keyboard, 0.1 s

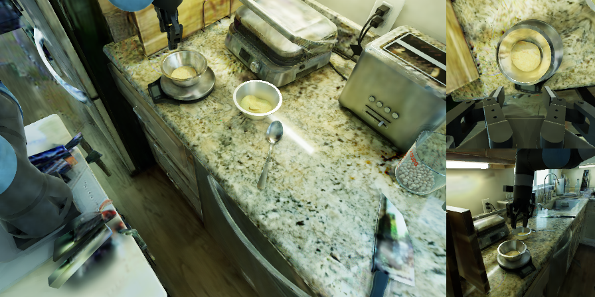R -136 416 612, -13 97 19, 41 23 -88, 52. Camera 620, 0 83 55, 100 0 0

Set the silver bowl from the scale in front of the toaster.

> d14 f14 s8 i3 q2 j2 x14
